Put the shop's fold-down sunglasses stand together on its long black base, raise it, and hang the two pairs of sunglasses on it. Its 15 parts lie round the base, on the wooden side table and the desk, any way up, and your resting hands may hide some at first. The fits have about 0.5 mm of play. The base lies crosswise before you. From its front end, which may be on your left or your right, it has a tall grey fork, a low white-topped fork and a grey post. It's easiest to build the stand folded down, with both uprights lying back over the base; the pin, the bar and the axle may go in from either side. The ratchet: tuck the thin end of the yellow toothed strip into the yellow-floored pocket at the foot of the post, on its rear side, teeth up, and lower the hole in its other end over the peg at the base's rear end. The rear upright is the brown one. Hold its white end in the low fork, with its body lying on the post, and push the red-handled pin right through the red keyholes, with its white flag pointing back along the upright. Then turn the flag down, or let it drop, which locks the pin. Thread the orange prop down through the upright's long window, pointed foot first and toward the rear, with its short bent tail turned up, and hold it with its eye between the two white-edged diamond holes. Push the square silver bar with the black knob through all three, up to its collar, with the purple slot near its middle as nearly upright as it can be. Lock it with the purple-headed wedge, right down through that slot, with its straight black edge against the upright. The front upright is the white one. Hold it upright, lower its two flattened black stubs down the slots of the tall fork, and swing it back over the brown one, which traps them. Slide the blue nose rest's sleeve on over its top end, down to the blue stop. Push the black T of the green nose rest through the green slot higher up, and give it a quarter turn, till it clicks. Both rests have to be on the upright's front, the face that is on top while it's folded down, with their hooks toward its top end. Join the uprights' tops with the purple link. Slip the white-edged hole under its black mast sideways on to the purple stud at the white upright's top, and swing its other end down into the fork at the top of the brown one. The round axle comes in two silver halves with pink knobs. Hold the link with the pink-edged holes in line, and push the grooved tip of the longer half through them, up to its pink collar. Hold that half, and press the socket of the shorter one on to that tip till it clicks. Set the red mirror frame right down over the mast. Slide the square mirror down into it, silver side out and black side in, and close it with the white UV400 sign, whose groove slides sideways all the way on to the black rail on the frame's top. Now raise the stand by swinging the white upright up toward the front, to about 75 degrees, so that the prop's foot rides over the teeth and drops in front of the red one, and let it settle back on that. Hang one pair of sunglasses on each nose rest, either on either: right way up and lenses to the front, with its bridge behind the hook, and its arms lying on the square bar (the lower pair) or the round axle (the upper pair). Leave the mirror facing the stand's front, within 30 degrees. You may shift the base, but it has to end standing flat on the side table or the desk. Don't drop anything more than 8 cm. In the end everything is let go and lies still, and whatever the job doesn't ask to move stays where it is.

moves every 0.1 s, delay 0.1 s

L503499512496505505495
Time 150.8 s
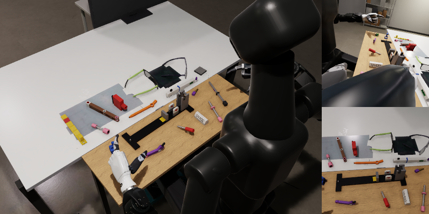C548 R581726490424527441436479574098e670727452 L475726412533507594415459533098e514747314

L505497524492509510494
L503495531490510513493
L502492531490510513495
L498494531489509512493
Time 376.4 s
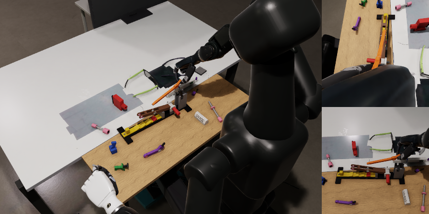C548 R520726486462580453432511572009e586634481 L454725384487548587428436525015e520738299

R499508498
R499508499
R499508499
R499506499
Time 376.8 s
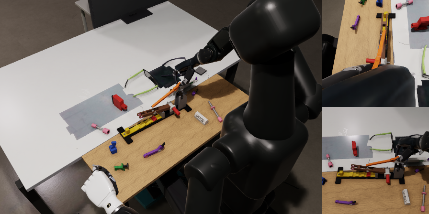C548 R519729486462580452432511572009e584636481 L454725384487548587428436525015e520738299

R499502499
hold
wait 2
R498503498501499501496
R497507495501499502496
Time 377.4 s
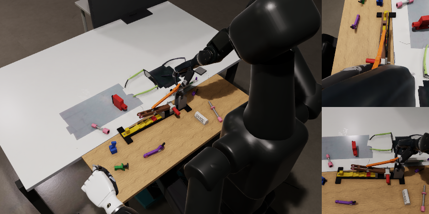C548 R518730486461580453432509573009e583638482 L454725384487548587428436525015e520738299

R498508495
R500507496
R499505498
R499505499
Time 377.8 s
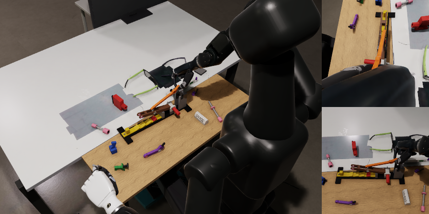C548 R518732485461579453432509572009e582639482 L454725384487548587428436525015e520738299

R501503497
R503503496
R503502496
R503502496
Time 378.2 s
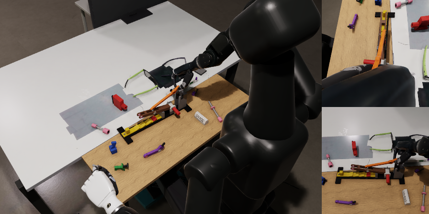C548 R518732485460579454432508573009e582639482 L454725384487548587428436525015e520738299

R502503497498499498496
R500503498497498497496
R499504500497498497496
R499504501497498497496
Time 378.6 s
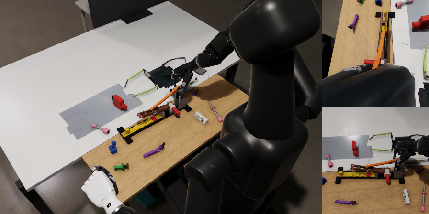C548 R517732486462579452431511572009e582639482 L454725384487548587428436525015e520738299

R499505500497498497496
R499505500497498497496
R499505500497498497496
R499506499497498497496
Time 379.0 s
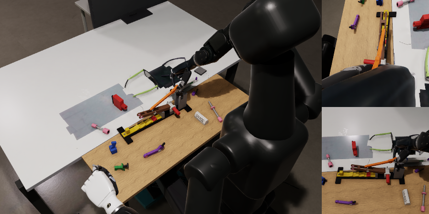C548 R516733487465578448431516570009e581640482 L454725384487548587428436525015e520738299

R499506499497498498496
R499506499497498498496
R500506498498499498496
R501505497
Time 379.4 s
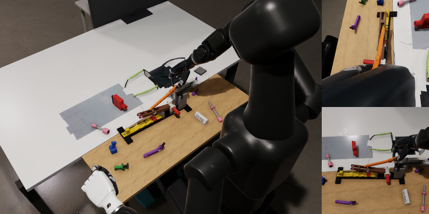C548 R516733488467577446430519569009e581642482 L454725384487548587428436525015e520738299

R501504497
R502503497
R502503497
R502503497
R502503497
R501503497
R501502497
R501501498
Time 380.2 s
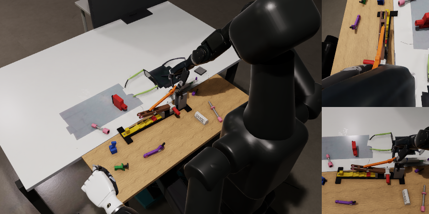C548 R516735486468577444430521568009e581642482 L454725384487548587428436525015e520738299

R500498502
R500498502
R500498502
R500498501
R500499501
R501495501
R502491502
R502488502
R502488503
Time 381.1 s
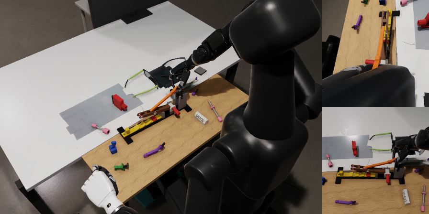C548 R517732486468577444430521568009e581641482 L454725384487548587428436525015e520738299

R499493503
R497499502
R498501501
hold
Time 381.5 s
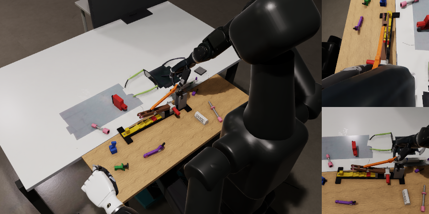C548 R517731486468577444430521568009e582639482 L454725384487548587428436525015e520738299

hold
R499500502
R499500502
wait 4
R504495498505503499496
R508490496511506498496
R506491492510504498496
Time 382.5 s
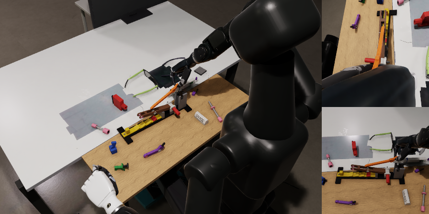C548 R519730487467582454435515574009e581638480 L454725384487548587428436525015e520738299

R502495492507502499496
R500498495503501499496
R501500496e495496494
hold
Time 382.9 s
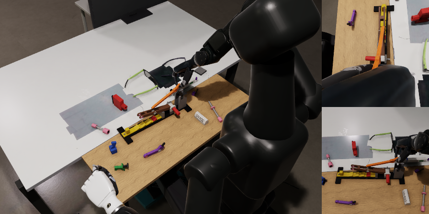C548 R519730486467584458436513576009e579635478 L454725384487548587428436525015e520738299

R499498499
R499498498
R499499498
hold
hold
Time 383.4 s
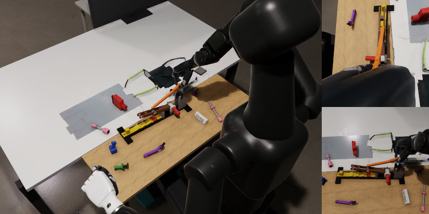C548 R519729486467585458436512576009e579634477 L454725384487548587428436525015e520738299

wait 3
R500500500499499502496
R500501499498497503496
R501501500498498502496
R502502500
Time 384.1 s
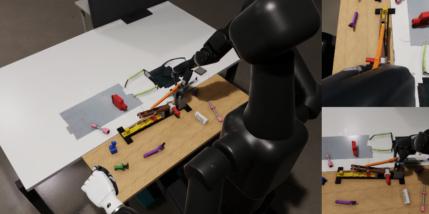C548 R519729485466583456434512574009e579634478 L454725384487548587428436525015e520738299

hold
hold
hold
hold
hold
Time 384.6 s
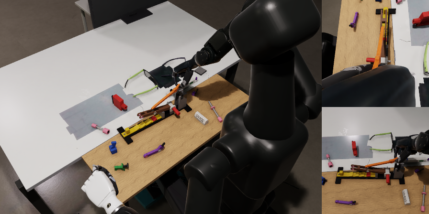C548 R519729485466583455434513574009e580635478 L454725384487548587428436525015e520738299

hold
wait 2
R498503501499500501496
R497507501497500501496
R498508501
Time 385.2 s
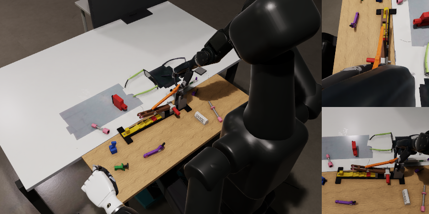C548 R519731485466581453433514573009e580636479 L454725384487548587428436525015e520738299

R498506501
R498504500
R498503499
R499502498
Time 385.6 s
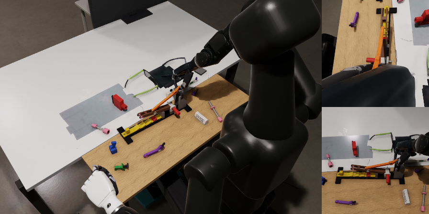C548 R519733485465581452434515574009e580637480 L454725384487548587428436525015e520738299

R500500498
R501500497
R501500497
R500501498499499499496
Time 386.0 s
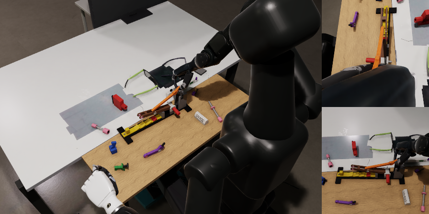C548 R519733485465581453434514574009e580638480 L454725384487548587428436525015e520738299

R499502500498499498496
R498502502497499497496
R497503503497499497496
R497503502498498498496
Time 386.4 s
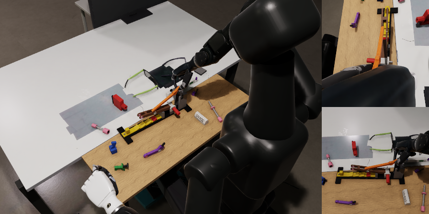C548 R518733485468580449433519572009e579638480 L454725384487548587428436525015e520738299

R497503502498498498496
R497504501497499497496
R497505501497499497496
R497506501498499498496
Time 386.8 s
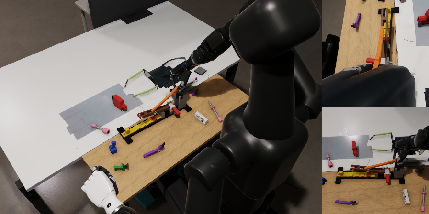C548 R517733486470579446433522570009e579639480 L454725384487548587428436525015e520738299

R498506501498499498496
R499505500
R499503499
R500503498
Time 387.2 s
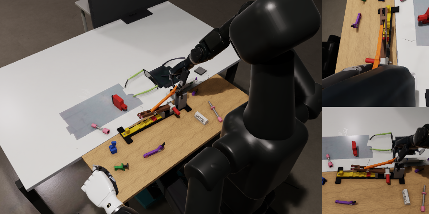C548 R517734487471578445433524570009e578640480 L454725384487548587428436525015e520738299

R500503497
R500503498
R500502499
hold
hold
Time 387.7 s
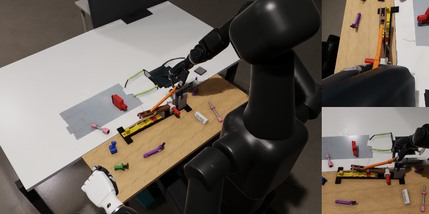C548 R516734487471579445433524570009e578640480 L454725384487548587428436525015e520738299

hold
R502496500
R503492501
R503489501
R502487503
R499490505
R496495504
